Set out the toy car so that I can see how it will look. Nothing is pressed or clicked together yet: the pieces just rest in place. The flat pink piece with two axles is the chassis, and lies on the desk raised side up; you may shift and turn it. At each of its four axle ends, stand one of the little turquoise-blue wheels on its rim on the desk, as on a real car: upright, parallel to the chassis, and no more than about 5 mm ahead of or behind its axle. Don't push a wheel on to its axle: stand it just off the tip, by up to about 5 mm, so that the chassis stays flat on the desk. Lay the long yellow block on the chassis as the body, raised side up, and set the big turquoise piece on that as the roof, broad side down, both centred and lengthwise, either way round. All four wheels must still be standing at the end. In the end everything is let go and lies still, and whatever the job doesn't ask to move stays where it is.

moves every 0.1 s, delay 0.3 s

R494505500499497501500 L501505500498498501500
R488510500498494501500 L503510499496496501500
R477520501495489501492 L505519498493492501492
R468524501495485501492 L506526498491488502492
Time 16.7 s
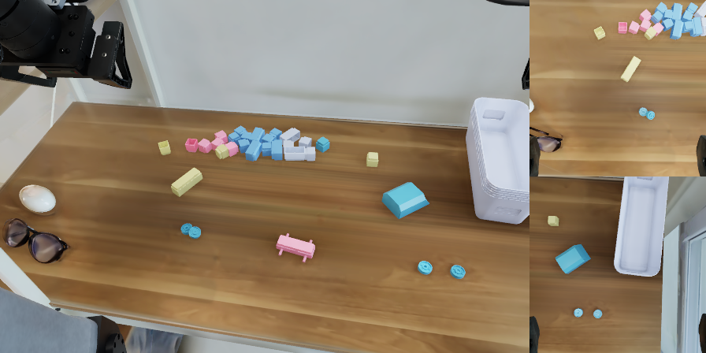C547 R577564339506585552599499490098 L442567355509588547599498485098

R470521500496485501495 L505525499491487502495
R470521499496485500493 L504524500492485502493
R467521499496483500493 L504525501492484501493
R469519498496485500500 L504522501493486501500
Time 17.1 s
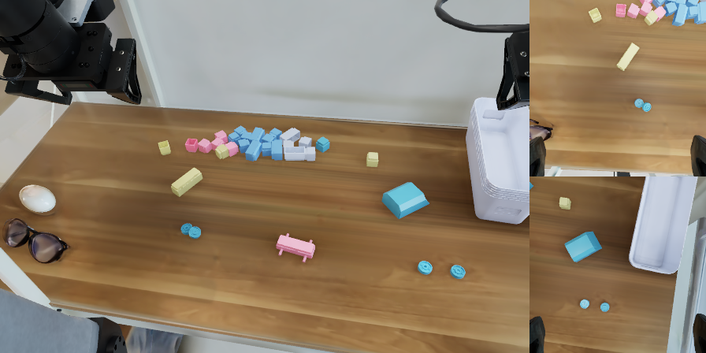C547 R569573339498590545600500503091 L445575353505592538600498492091

R469520499496485499494 L504523502492485501493
R468522500496484499494 L505525502492485501493
R471522499496485499500 L505523501493486501500
R472524499495485498493 L505524501493486500494
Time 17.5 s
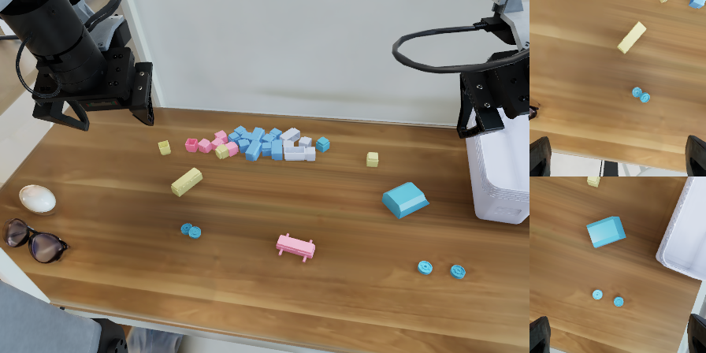C547 R559580340492592539598501519081 L447583352500596528600498504081

R470527500494484497493 L506524501493485499494
R472527500494485497500 L506523501493486499500
R472528500494485497494 L508525501492486499493
R471528500494485497494 L509526501492486499493
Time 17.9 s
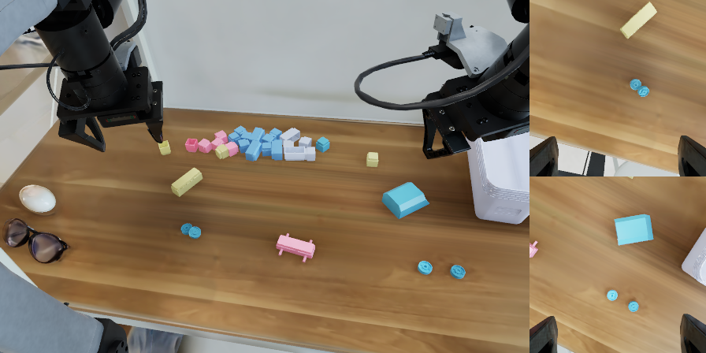C547 R549587340487594532593501537072 L449591351498598517599499517073

R473525499494486497500 L509524501493487498500
R473527499494485496493 L510525500493487497494
R471528500494484496493 L511526500493486496494
R473527499495485496500 L512524500493488496500
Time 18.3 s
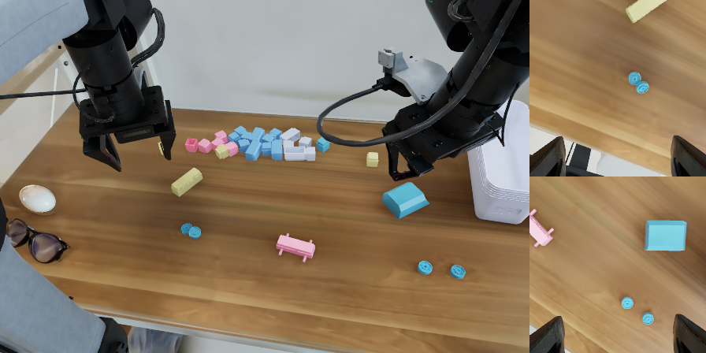C547 R539596340485596523586501552067 L451600351497600506595501530066

R473528498494485495494 L513526499492487495493
R471528498495484495494 L514527499492487494493
R474526499495485495500 L513525499492488494500
R474527499495485495494 L514526498492487493494
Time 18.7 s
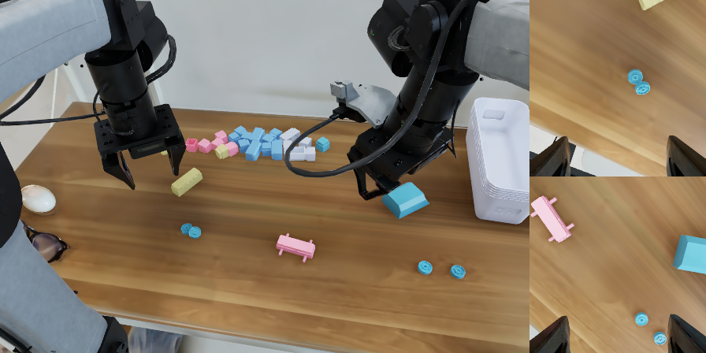C547 R529604340485598515576501565058 L453608350498600497591503541058

R472528499496484495494 L514527499492486493494
R473526500497485495500 L513525498492487493500
R472526500497485495494 L513527498492487493500
R472525502497485495494 L513528499492487492500
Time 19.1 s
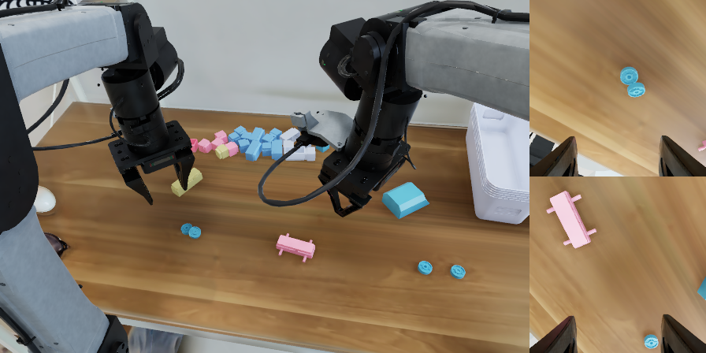C547 R520613341489599508564501577050 L456617349504599489586502552049

R472523503498485495500 L512528498492487493500
R474518505500486496500 L509522498494489494500
R478512507501489498500 L506514499496491495500
R482509507501491498500 L504509501498493496500
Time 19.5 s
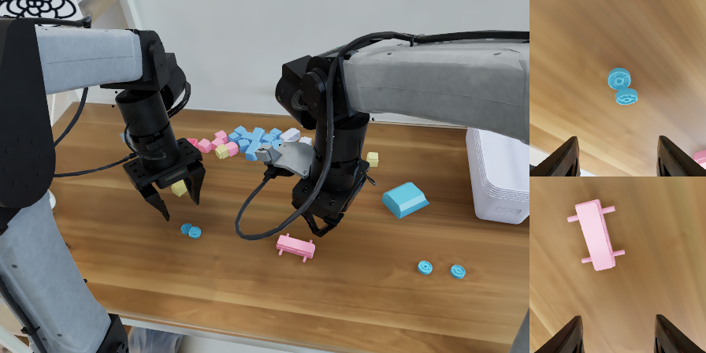C547 R511624339495600499551503586044 L460626349511597481580503560049

R485508507502493499500 L503508502498494497500
R486506506502494499500 L503508501498495497500
R487505505502495500500 L502507501498495497500
R488504505501495500500 L501506501499496498500
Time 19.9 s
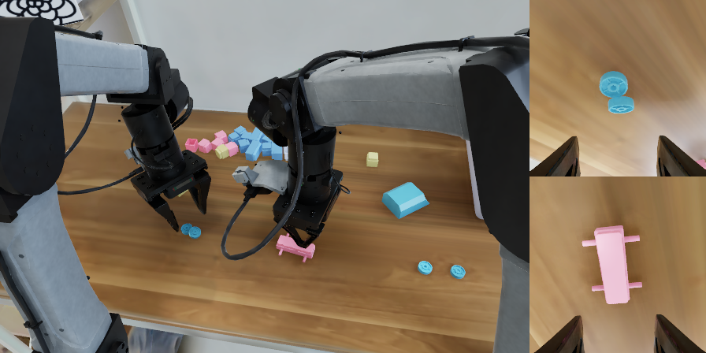C547 R506629339498600498542503591044 L461629348515596478576502565049

R488504505501495500500 L501506502499496498500
R488503505501495500500 L501506502499496498500
R488503505501496500500 L501506502498496498500
R490501505502497500500 L501505501499497498500
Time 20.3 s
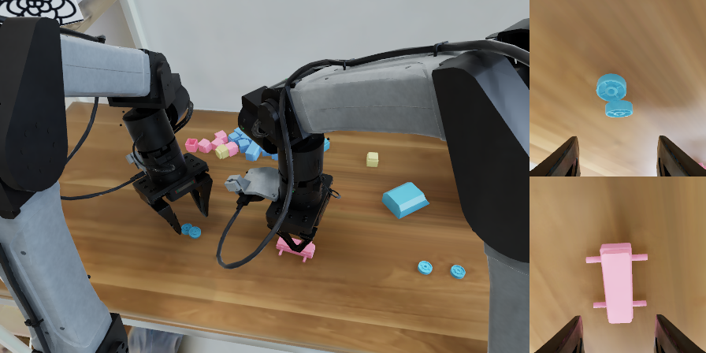C547 R504631339500600497538503592044 L462631348517596478575502566049

R492499505 L500503502499497498500
R493498505 L500502502500497499500
R493497505 L500502502
R493498505 L500502502
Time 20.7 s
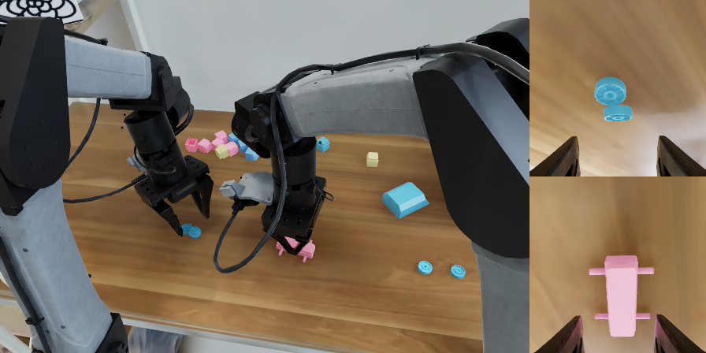C547 R503633339501600497536503593044 L462632348518596477574502567049

R493498505 L500501501
R495498503
R497499501
hold
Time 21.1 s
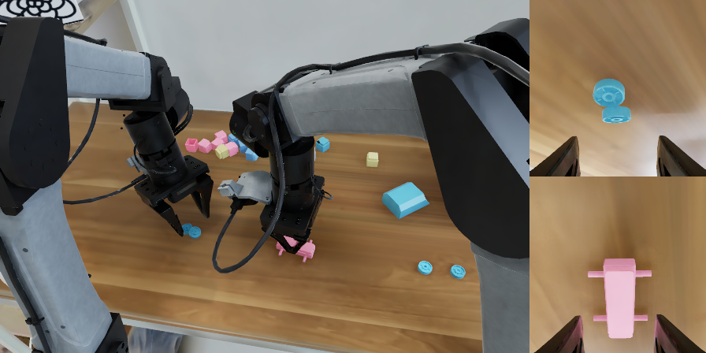C547 R502632340500600498535502593044 L462632348519596477573502568049

hold
hold
hold
R502505500 L500505500
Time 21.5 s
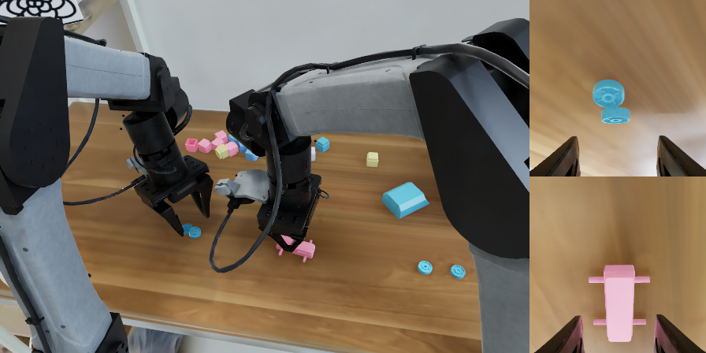C547 R501632341500600498535501594044 L462632348519596477573502569049

R504509499 L500508499
R506510497 L500508497
R509513493497501498500 L500506497
R510515492497501498500 L500505499
R510516492497501498500 L500506499
R510516491496501498500 L500506499
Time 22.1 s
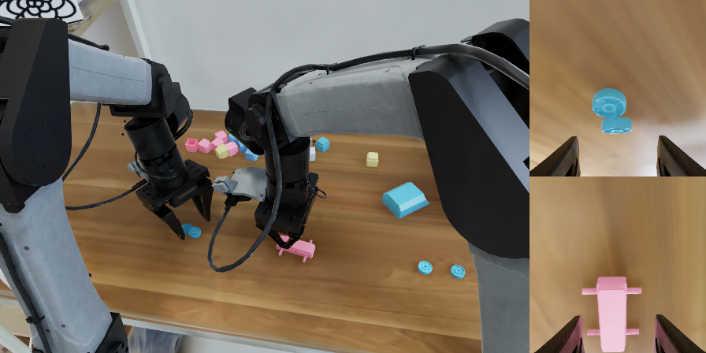C547 R500633342498600501534500594044 L462635348519596478573502569049

R510515492496501498500 L500506499
R510514492496501498500 L500504500
R510512492497501498500 L500503500
R509510492497501498500
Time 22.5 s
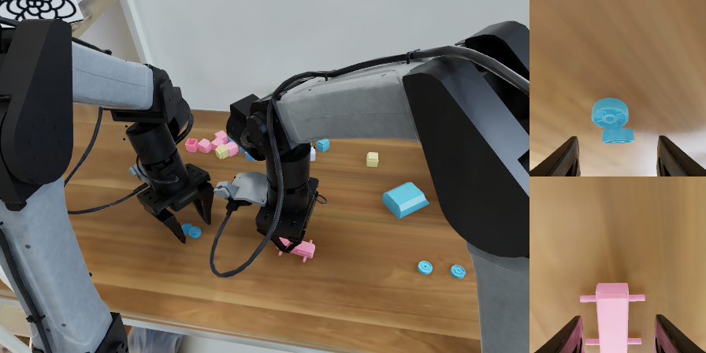C547 R500636342498600501534499594044 L462637348519596478573502569049

R509509492497501497500
R509508492497501498500
R509508493497501498500
R509507493497501498500
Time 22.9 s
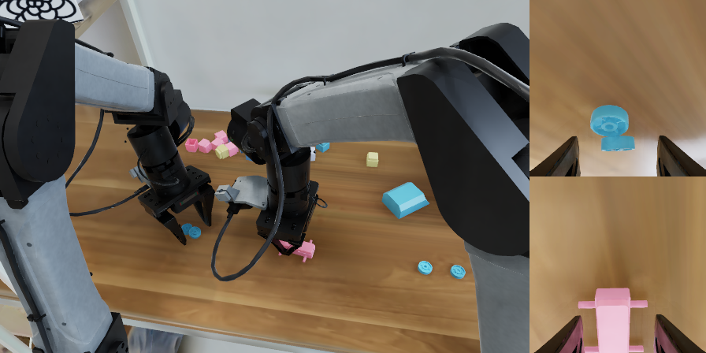C547 R500637342498600501534499594044 L462638348519596477573502569049

R507505494497501498500
R505503496
R504502498
R503501499
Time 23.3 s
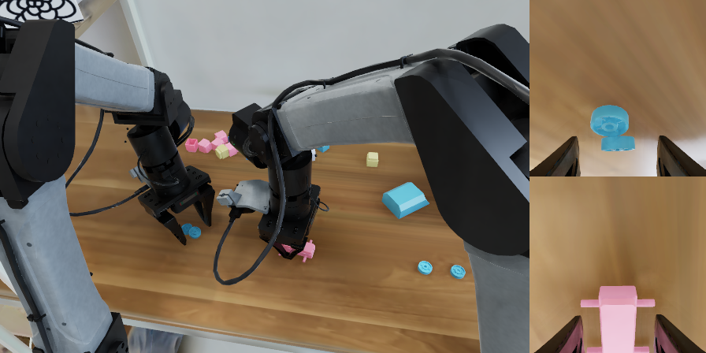C547 R501638341499600500534501594044 L462638348519596477573502569049

hold
hold
hold
hold
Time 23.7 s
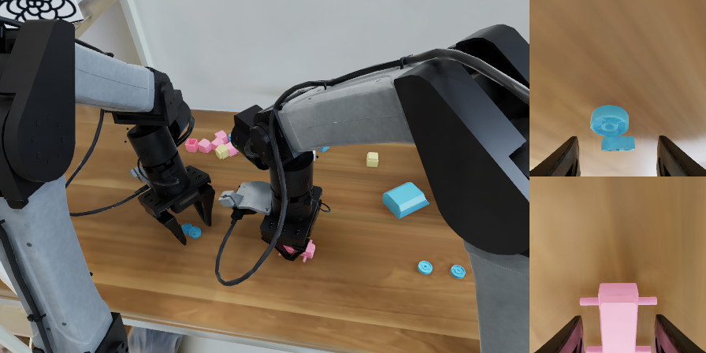C547 R502638341499600499535501594044 L462638348519596477573502569049

R500501499500500500468 L500500500500500500462
R500500499500500500468 L500500500500500500462
R500500500500500500485 L500500500500500500483
R500500500500500500495 L500500500500500500495
R499500500500500500495 L500500500500500500495
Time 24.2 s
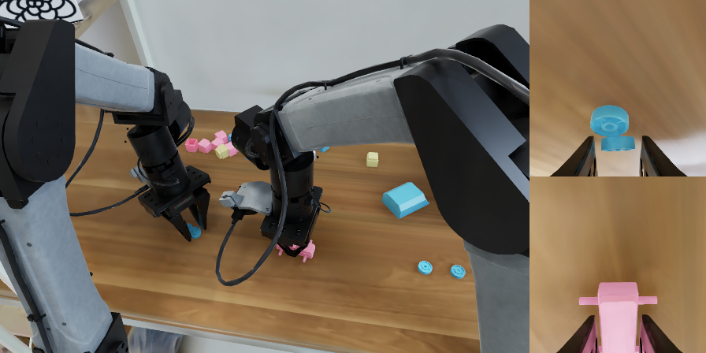C547 R502639340500600499535501594018 L462638348519596477573502569017

R500500500500500500495 L500500500500501500495
R500498500500500500505 L500499500500501500505
R500497500 L500497500
R499494501500508500500 L500497500
R499492502501516501500 L500497501
R498492503501523501500 L500497501
R497491504502527501500 L500497501
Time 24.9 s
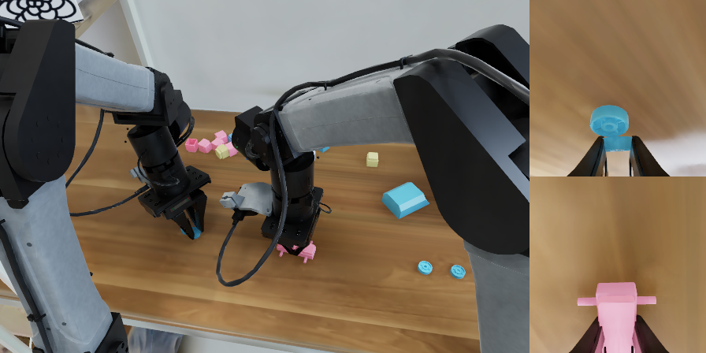C547 R503639340500600498535501593018 L462638348519595477573502569017

R497491505502529501500 L501494501502504501500
R497491506503530501500 L502492501503507502500
R496491507503531502500 L503487501506513504500
R495491507503531502500 L503482501508518505500
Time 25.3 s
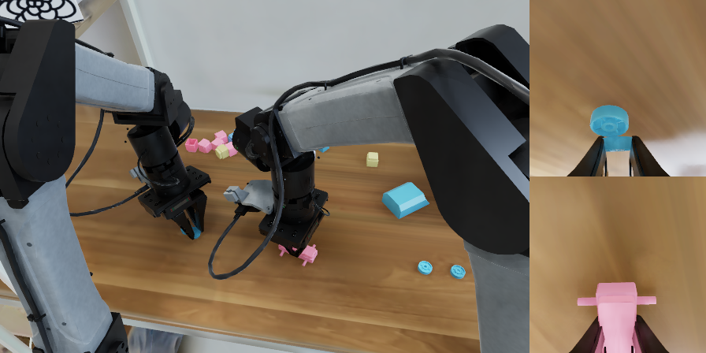C547 R503639339501600497555502584018 L462638348519595477573502569017

R495491507503531502500 L503478502511523506500
R495491507503531502500 L502476504514525506500
R495492508503531502500 L501478505515526506500
R495492508503531502500 L500480503515527506500
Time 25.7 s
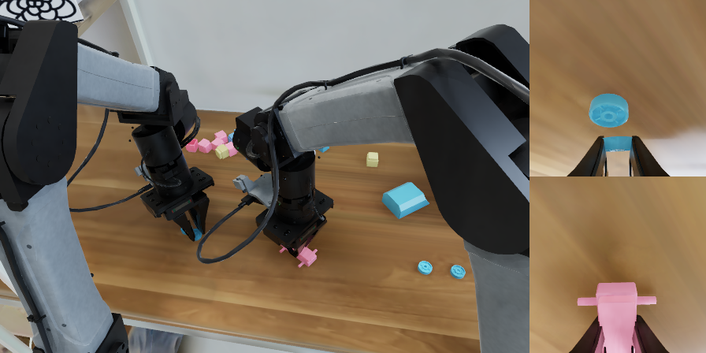C547 R504639339501600497576501565018 L463636346514596477580502560017

R495492508503531502500 L499484501514527506500
R494493508503531502500 L498487499514527506500
R494493508503531502500 L499489500514527506500
R494494508503531502500 L499489499514527505500
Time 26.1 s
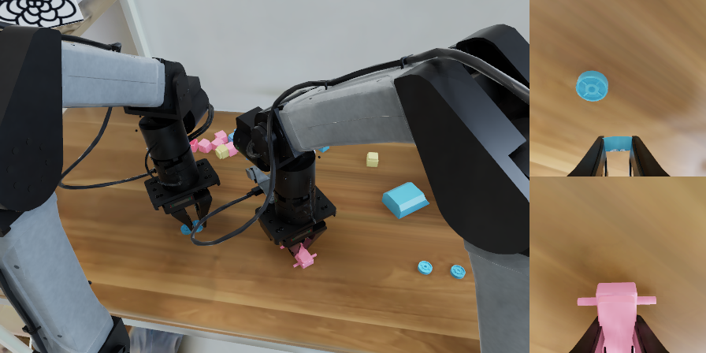C547 R504639339502600498591499542018 L464631346506599487592499539017

R494497508503531502500 L500489500515527504500
R494499508503531502500 L500490499515527504500
R495499507502522502500 L501490499514528503500
R496499507502514502500 L502491499514528503500
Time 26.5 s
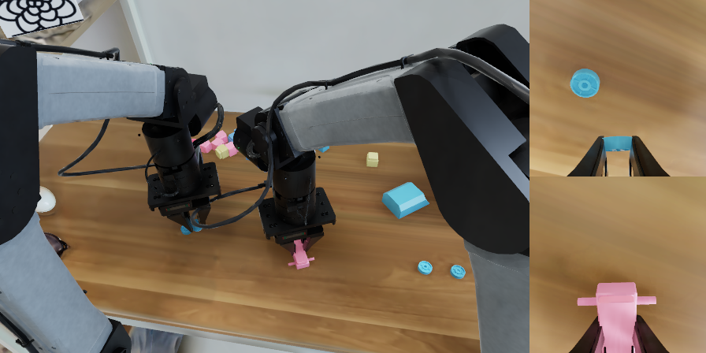C547 R505639338502600498599498515018 L465630345502600498599498516017

R496499506502508502527 L503491499514528502500
R496499506501505502527 L505492498514528501500
R496490505501504501515 L506493497514528500500
R496482505501503502500 L508493497513528499500
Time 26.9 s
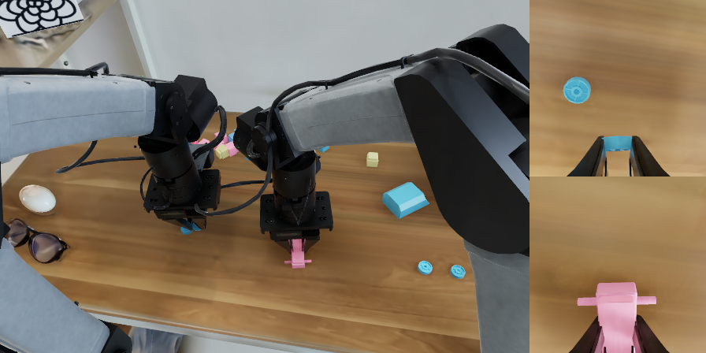C547 R505639339502600499600498498029 L465629344504599511600497491017

R494471507503502502500 L510494496512528498500
R493465508504501503500 L513494496512528497500
R497462508502498504500 L516495494512529496500
R501460507501496505500 L519495493511529495500
